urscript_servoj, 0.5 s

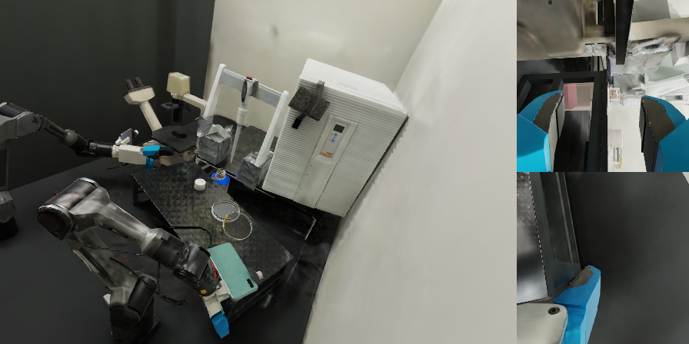R joints -72 57 -29 20 48 85, 114 -458 24, 26 -24 -94, -60 -80 4, 59. L joints 7 111 -56 65 -65 15, 490 33 153, 57 -82 -6, -2 -9 100, 84. Camera -244 -537 790, 81 21 -55, 40 -88 24
servoj([-1.2550, 0.9941, -0.5068, 0.3497, 0.8432, 1.4891]) # right
rq_move(152) # right
servoj([0.1213, 1.9291, -0.9785, 1.1347, -1.1326, 0.2639]) # left
rq_move(110) # left

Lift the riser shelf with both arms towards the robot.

servoj([-1.3025, 1.0709, -0.5353, 0.3764, 0.8097, 1.4057]) # right
rq_move(151) # right
servoj([-0.0347, 1.9616, -1.0005, 1.0009, -1.0335, 0.3109]) # left
rq_move(109) # left
